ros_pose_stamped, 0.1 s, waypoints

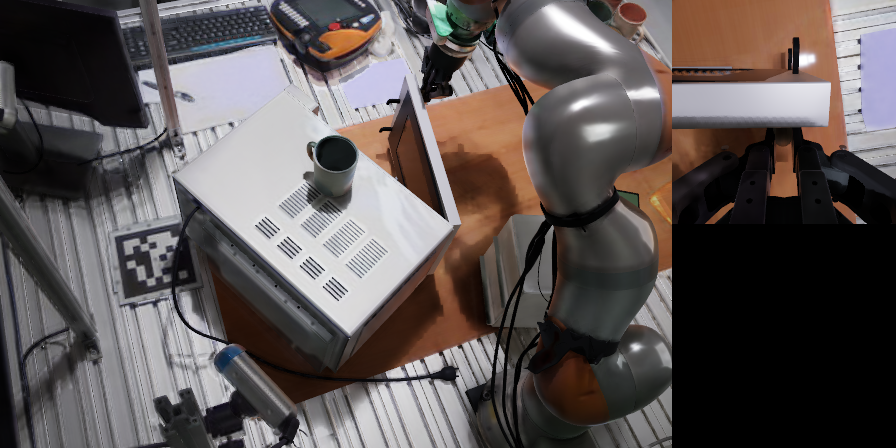R 672 -25 222, 3 13 -99, 98 -19 0, 15. Camera -66 575 1330, 40 -24 -88, -35 -93 9
pose: {position: {x: 0.6722, y: -0.0255, z: 0.2225}, orientation: {x: -0.768, y: -0.636, z: -0.054, w: 0.043}}
gripper: {position: 0.0153}

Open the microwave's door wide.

pose: {position: {x: 0.6606, y: -0.0487, z: 0.2224}, orientation: {x: -0.791, y: -0.608, z: -0.056, w: 0.042}}
gripper: {position: 0.0000}
